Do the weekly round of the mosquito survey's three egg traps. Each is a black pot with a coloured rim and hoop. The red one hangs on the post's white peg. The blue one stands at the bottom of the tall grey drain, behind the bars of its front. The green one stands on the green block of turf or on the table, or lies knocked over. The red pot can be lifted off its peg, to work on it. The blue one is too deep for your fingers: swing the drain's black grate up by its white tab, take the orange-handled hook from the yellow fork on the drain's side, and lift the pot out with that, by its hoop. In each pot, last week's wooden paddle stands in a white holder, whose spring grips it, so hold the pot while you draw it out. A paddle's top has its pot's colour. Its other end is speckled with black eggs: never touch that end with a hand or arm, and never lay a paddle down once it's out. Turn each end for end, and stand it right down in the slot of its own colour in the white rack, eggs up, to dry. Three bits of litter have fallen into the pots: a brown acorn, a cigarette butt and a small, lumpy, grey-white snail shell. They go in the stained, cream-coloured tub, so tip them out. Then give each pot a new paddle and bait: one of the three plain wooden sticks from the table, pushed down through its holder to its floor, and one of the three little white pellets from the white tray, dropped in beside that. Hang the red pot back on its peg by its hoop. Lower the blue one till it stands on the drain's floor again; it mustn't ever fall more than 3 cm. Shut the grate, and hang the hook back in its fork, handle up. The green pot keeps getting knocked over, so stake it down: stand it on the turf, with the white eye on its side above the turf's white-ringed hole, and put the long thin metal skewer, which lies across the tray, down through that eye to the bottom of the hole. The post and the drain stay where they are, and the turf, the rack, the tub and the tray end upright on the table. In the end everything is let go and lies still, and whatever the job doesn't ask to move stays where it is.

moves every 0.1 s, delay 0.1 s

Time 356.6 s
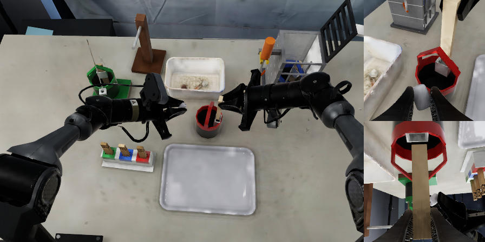C564 R522673343422559522473500404017 L501680346581551528529507404017

L497503496496503499500
L498500501
L498499503
L497500503
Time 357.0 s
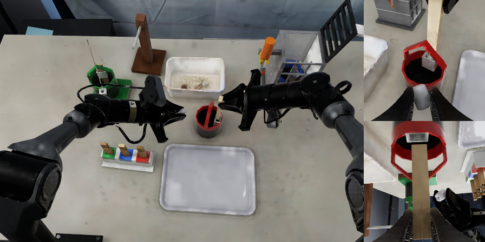C564 R522673343422559522473500404017 L501681343583552521523502403017

L497500503
L497500503
L498500503
L498500503
L498500503
L497500503
L498500503
L498500502
L498500502
L498500502
L498500502
L498500502
L499500502
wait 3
R500503500
R500505501500501501490
R501507501
